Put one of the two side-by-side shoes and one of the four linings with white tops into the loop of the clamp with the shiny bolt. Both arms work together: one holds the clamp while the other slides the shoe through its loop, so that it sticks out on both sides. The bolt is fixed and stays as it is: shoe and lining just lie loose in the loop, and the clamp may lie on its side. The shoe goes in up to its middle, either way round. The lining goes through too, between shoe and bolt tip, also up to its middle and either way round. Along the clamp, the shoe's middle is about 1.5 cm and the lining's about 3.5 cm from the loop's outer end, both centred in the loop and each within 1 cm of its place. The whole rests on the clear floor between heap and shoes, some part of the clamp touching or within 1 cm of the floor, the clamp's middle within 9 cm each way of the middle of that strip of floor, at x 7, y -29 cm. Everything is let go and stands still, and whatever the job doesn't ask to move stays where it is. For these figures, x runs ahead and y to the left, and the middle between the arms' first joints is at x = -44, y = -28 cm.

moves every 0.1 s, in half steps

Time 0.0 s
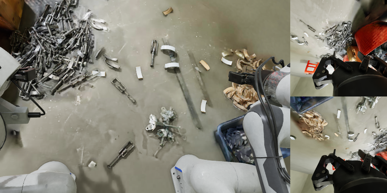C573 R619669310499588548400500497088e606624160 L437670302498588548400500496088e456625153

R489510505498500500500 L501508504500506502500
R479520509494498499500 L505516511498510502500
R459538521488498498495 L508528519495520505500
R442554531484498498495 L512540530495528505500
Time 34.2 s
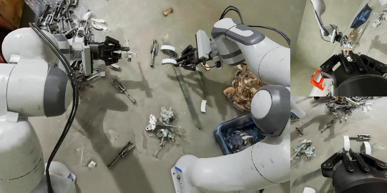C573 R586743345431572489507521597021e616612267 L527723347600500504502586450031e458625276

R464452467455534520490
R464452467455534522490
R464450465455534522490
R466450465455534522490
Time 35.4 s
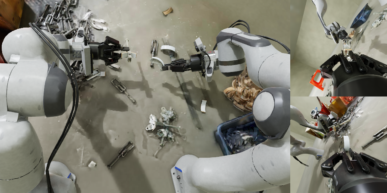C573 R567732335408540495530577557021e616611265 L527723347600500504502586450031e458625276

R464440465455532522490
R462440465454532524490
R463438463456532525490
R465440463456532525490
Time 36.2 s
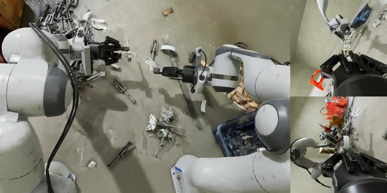C573 R554724328403521515523597512021e613606257 L527723347600500504502586450031e458625276

R464436467456530527490
R462438467458530527490
R462438467458530525490
R460440468462524525490
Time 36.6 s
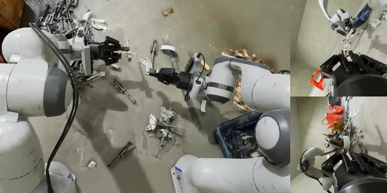C573 R549720324405515527512599489021e610603252 L527723347600500504502586450031e458625276

R461442473465518524490
R472450480475510519490
R475458493484500516490
R478464501488492515490
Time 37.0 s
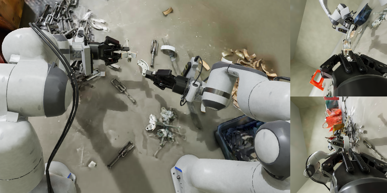C573 R545717322406513531506597478021e608602247 L527723347600500504502586450031e458625276

R479468507490490515490
R478474513492488513490
R478480517494486511490
R478484517496484512490
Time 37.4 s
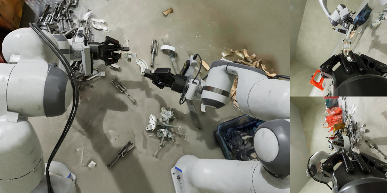C573 R543716323405511530504597476021e608602248 L527723347600500504502586450031e458625276

R480486516496484512490
R482486514497486510490
R487484510495490509490
R487482506495490509490
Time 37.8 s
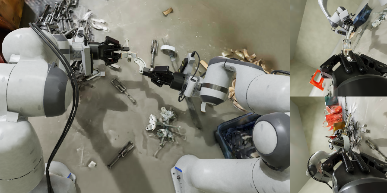C573 R542717324404511527504597476021e608603252 L527723347600500504502586450031e458625276

R490480503497490510490
R490478503497492508490
R492478503497492508490
R492478503497492508490
R492478503497492508490
R492478503497492508490
R492478503497492508490
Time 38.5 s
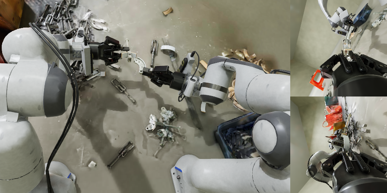C573 R541717324404510527503597475021e608604252 L527723347600500504502586450031e458625276

R492478503497492508490
R494482501497492508490
R496488501497494506490
R500494502
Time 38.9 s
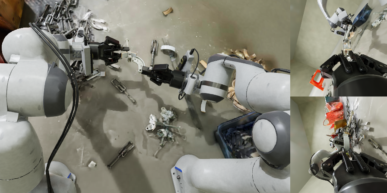C573 R540715325403508524502597475021e608604253 L527723347600500504502586450031e458625276

hold
hold
hold
R504498499
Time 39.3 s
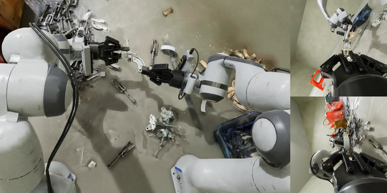C573 R540715325403508523501597474021e609604253 L527723347600500504502586450031e458625276

R504498501
R504498501
R504498501
R501500504500502498490
R499502510499502496490
R496502512
R494504511
R494510513
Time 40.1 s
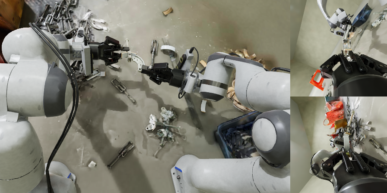C573 R540714325403507523501597474021e609604253 L527723347600500504502586450031e458625276

R496514516
R496516518
R496518518
R496516514
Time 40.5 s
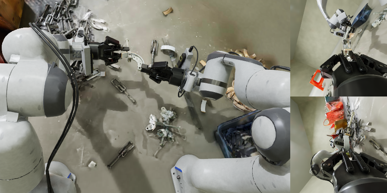C573 R539715327403507523501597474021e609605255 L527723347600500504502586450031e458625276

R496514512499500496490
R495512507
R493512505
R492510503501498496490
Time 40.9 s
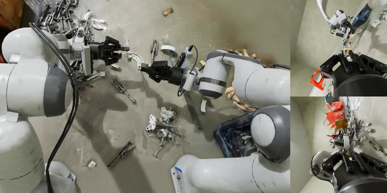C573 R539715328403507523501596474021e609605256 L527723347600500504502586450031e458625276

R492510501501496496490
R492514499
R492516497
R493516495500496498490
